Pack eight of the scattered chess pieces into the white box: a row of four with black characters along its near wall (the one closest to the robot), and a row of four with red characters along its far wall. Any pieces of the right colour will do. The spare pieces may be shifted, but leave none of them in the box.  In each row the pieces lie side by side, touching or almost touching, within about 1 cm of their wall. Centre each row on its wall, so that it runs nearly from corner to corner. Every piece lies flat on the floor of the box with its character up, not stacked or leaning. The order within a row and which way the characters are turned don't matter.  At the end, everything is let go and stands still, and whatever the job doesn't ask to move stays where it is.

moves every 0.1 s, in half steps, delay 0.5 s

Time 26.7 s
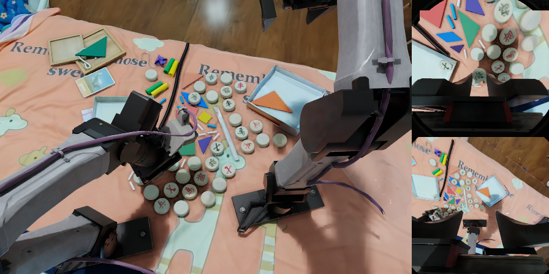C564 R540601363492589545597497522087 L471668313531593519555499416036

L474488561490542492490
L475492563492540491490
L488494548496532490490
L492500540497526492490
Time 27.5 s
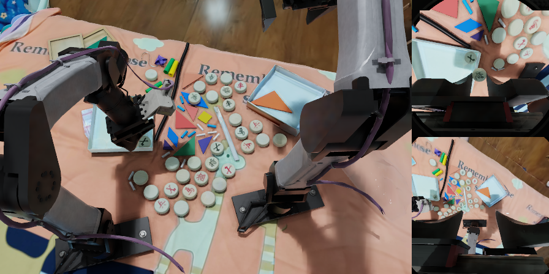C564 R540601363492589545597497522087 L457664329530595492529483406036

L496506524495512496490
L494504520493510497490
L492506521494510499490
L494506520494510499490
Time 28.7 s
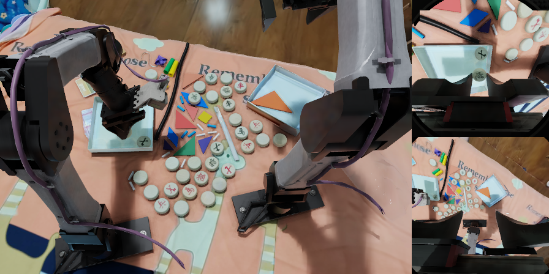C564 R540601363492589545597497522087 L452666336530593480510476403036

L503502505
L504502502
hold
L504500502
L504500502
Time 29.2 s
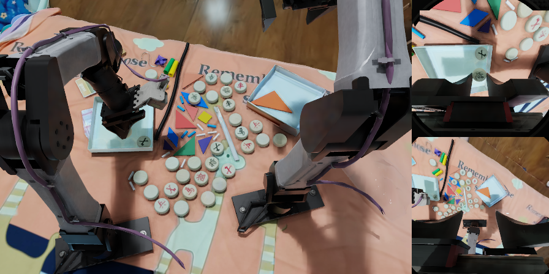C564 R540601363492589545597497522087 L452666337530593480510476403036

hold
hold
hold
hold
hold
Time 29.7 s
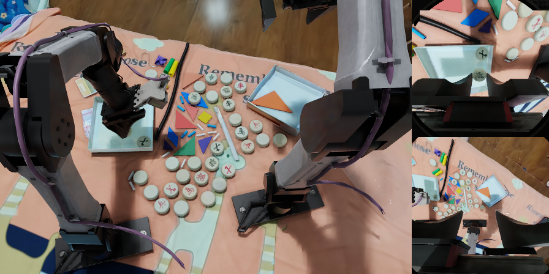C564 R540601363492589545597497522087 L452666337530593479509475404036

hold
L508512495494502499490
L512524493491504501490
L514530492488506500490
L512522493491506501490
L508516495494504501490
L506512494494504501490
L505512492494502501490
L505512490493502500490
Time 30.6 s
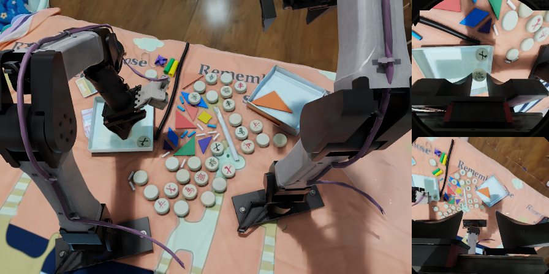C564 R540601363492589545597497522087 L452669337530592475509472405036

L504510488491502501490
L505510490494502501490
L504508495
L505506497
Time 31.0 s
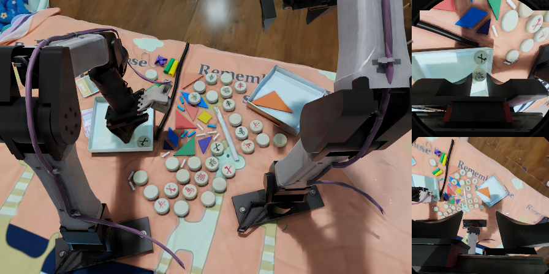C564 R540601363492589545597497522087 L453672336529591471508467406036

L505508497
L505508497
L505508497
L505508497
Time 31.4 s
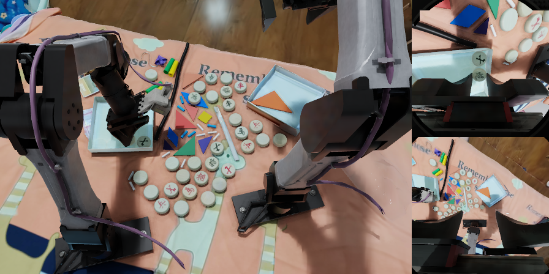C564 R540601363492589545597497522087 L453673334529590467508463407036

L505508497
L503506493
L500504493
L499504491
L499504491
L499504491
L499504491
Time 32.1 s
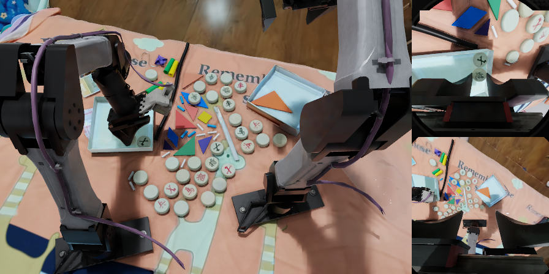C564 R540601363492589545597497522087 L453674335529590468508464407036

L499504491
L499502494
L500500496
hold
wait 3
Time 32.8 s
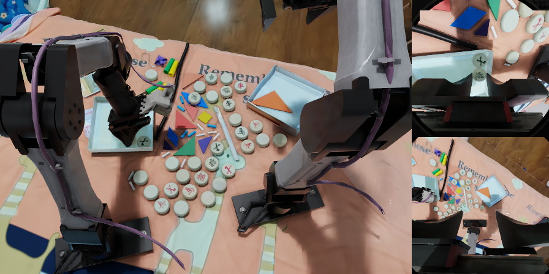C564 R540601363492589545597497522087 L453674334529590467507464407036

L499500498498500501514
hold
hold
L497500499498500501494
L497500499498500501494
L497500499498500501495
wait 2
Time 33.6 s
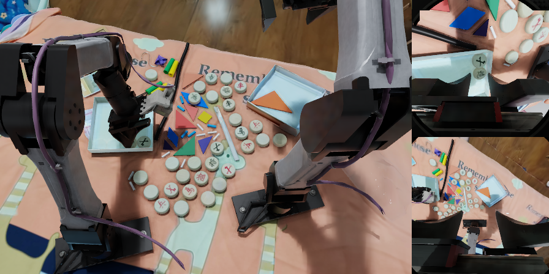C564 R540601363492589545597497522087 L453674334529590467507464407045

hold
L498482508507500500500
L498464515516500499500
L498454520521500499500
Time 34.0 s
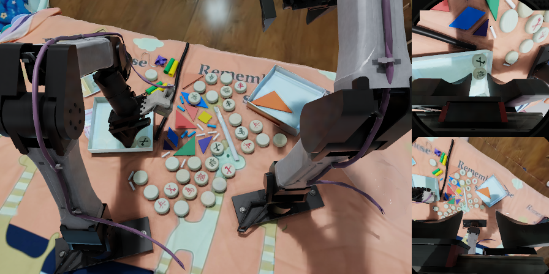C564 R540601363492589545597497522087 L453674334529590467507463407040

L499444522525500498500
L499434524529500498500
L497428525532500499500
L525436529527510497500
L553448533523520495500
L569462539518526496500
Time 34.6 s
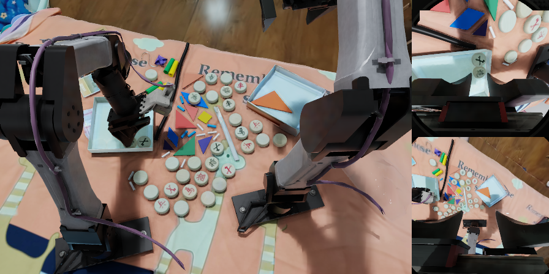C564 R540601363492589545597497522087 L453672334529591469507466406040

L575470540517528494500
L579478543515528490500
L578488538511528491500
L583492538511530491500
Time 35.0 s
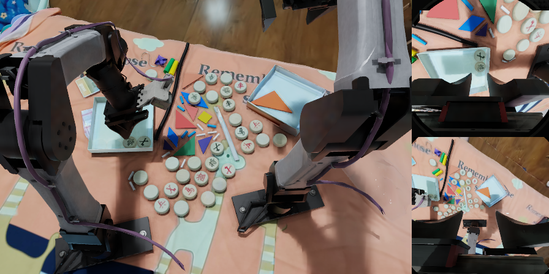C564 R540601363492589545597497522087 L455664337529593478505476403040

L588492539510530489500
L585492538510530489500
L587494537511530488500
L587494537511530488500
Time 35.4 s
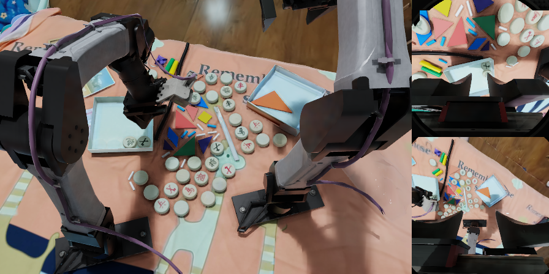C564 R540601363492589545597497522087 L467661342527594480489483402040

L586494536510530486500
L586496536509530487500
L588498535509532487500
L588498535509532487500
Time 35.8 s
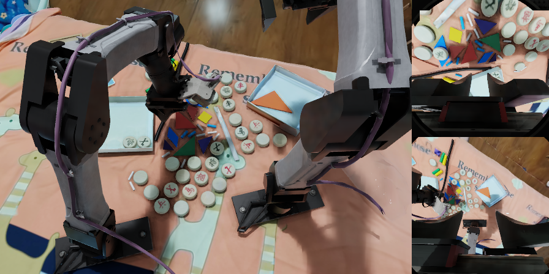C564 R540601363492589545597497522087 L480662347525595479473486405040

L588500535509532487500
L586500536510532486500
L582502533509530487500
L562498523507524489500
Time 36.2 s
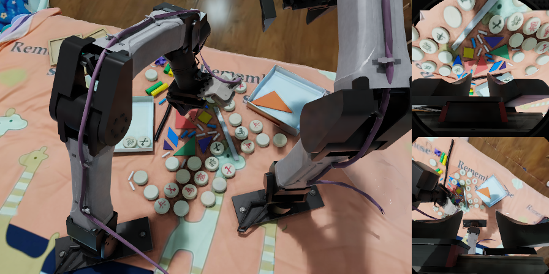C564 R540601363492589545597497522087 L493663352524595478458490410040

L552500519507520489500
L545500519505518490500
L545502519505516490500
L542504514504516491500
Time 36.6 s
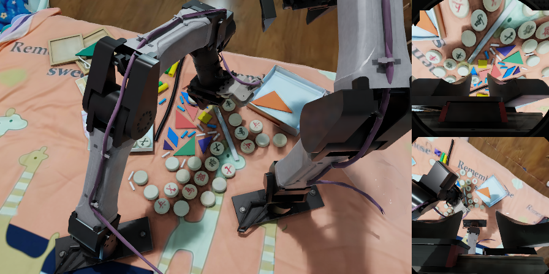C564 R540601363492589545597497522087 L506665357523595478443494418040

L535500511504514491500
L532496510504512491500
L531496511504510491500
L530496510504510491500
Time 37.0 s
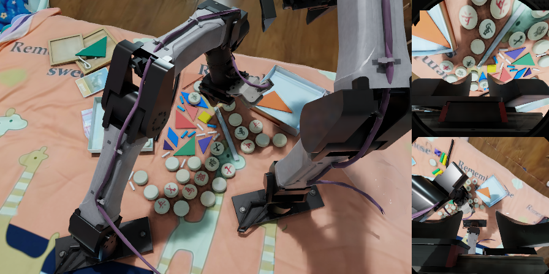C564 R540601363492589545597497522087 L512667360523595478435497424040

L530498510502510492500
L528496506502508492500
L523494507502506492500
L519492504502504492500
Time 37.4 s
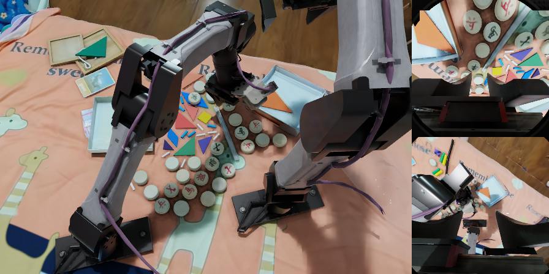C564 R540601363492589545597497522087 L516669361522595477431499428040

L517490504502504492500
L515492502503504493500
L515492502503502493500
L515492502502502492500
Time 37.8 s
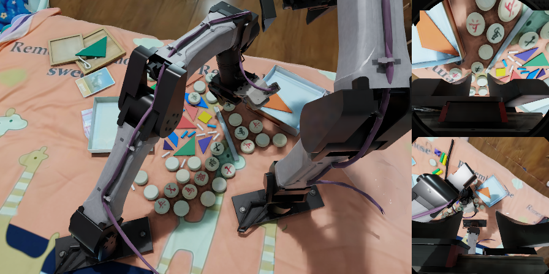C564 R540601363492589545597497522087 L518670362522595477429499430040

L514492503500502493500
L511492503501502494500
L515492505503502493500
L512492504502502492500
L512492504502502492500
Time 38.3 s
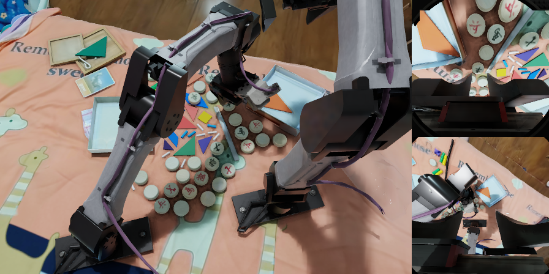C564 R540601363492589545597497522087 L519670362522595477428500431040

L513492501501502494500
L511492503501502494500
L512492504502502492500
L512504504501502494508
L511516503501502497508
L510524501498502501505
L509530499
L508522502
L508512505
L506512506502500499500
L504514502
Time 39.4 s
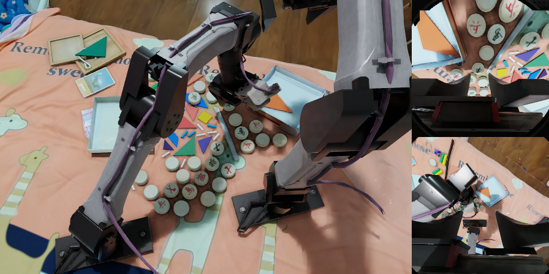C564 R540601363492589545597497522087 L519671362522595477428499431047

L503516501
L503516501
L503516501498500501500
L502516499
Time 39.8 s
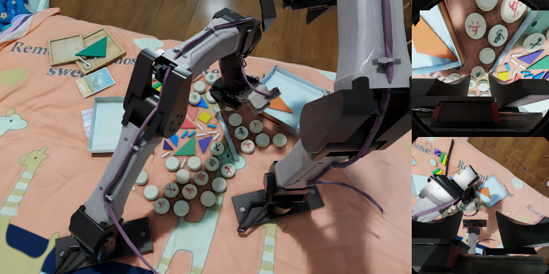C564 R540601363492589545597497522087 L520674362521595475428498431048

L504510502
L505504504
L505504504
L505504504
